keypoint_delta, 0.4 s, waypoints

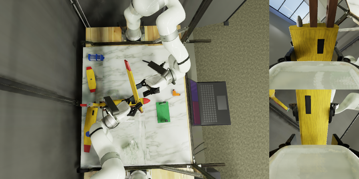R 30 977 162, -88 -17 -45, 43 -71 -57, 88. L 21 1011 114, 80 -1 61, -42 70 57, 76. Camera 1284, 0 98 17, 100 0 0

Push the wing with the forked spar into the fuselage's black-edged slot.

R475495487498503503502497498 L500500500517471477482529523
